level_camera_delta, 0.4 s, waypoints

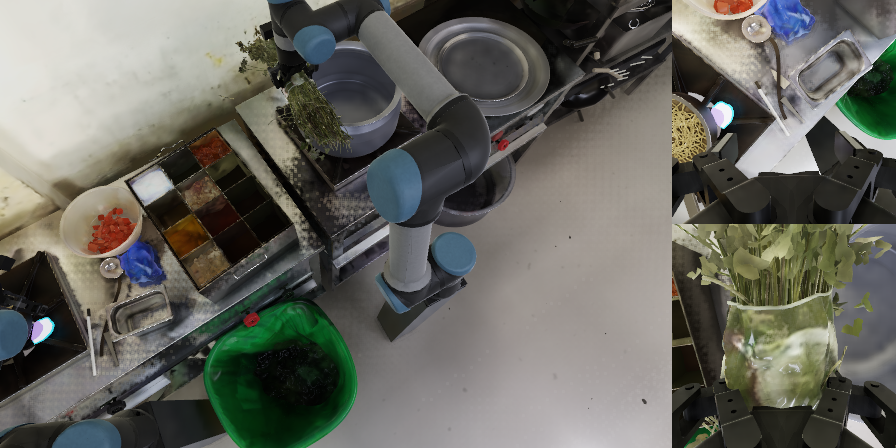R -107 875 777, 1 100 0, 86 0 51, 60. L -686 894 183, 1 100 2, 97 -1 -24, 85. Camera 1214, 0 92 39, 100 0 0

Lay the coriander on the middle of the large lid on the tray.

R653411566501502500499 L500500500
